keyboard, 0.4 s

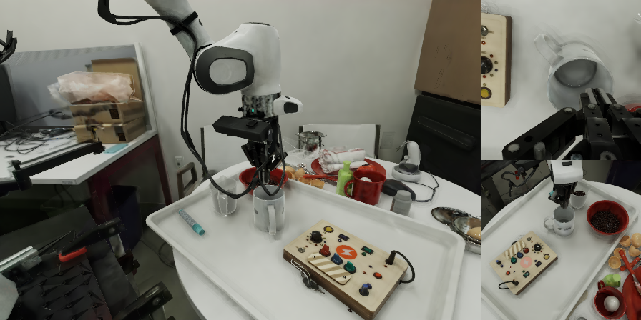R 44 284 546, 1 100 2, -73 -1 69, 6. Camera 425, -2 39 92, 100 6 0

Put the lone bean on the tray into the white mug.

> s1 x6
